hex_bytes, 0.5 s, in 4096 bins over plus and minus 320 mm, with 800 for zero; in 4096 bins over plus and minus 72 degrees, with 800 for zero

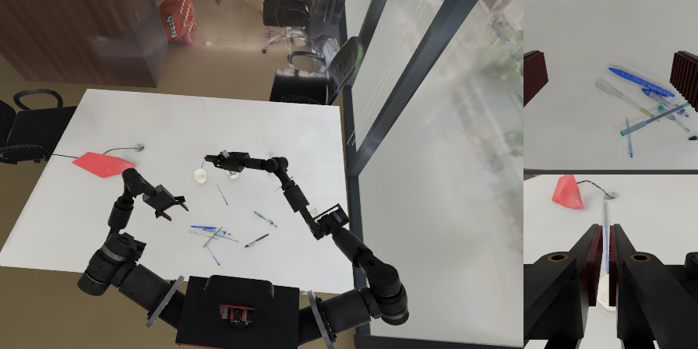R -233 1128 709, -81 45 37, 48 16 86, 5. L -377 1282 481, 31 95 -9, 85 -24 46, 86. Camera 1367, 2 88 48, 100 -2 0

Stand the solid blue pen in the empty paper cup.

800800800800800800FFF70F89494B69E6A53C6000
